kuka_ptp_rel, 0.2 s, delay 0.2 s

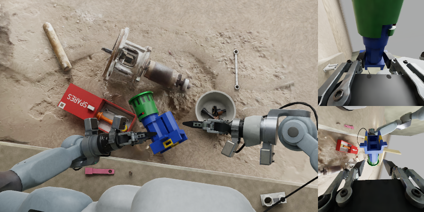R joints -35 18 -31 119 -61 38 11, 280 -19 508, 2 93 -36, -16 36 92, 58. L joints 64 -37 28 -84 -99 17 78, 244 71 466, 24 -88 40, -17 37 91, 44. Camera 100 44 1551, 21 3 -98, 14 -99 0

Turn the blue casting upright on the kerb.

R: PTP_REL {A1 0.04, A2 5.25, A3 -1.21, A4 -0.73, A5 -0.35, A6 -1.81, A7 -4.23}
R: GRIP(57.2)
L: GRIP(0.0)
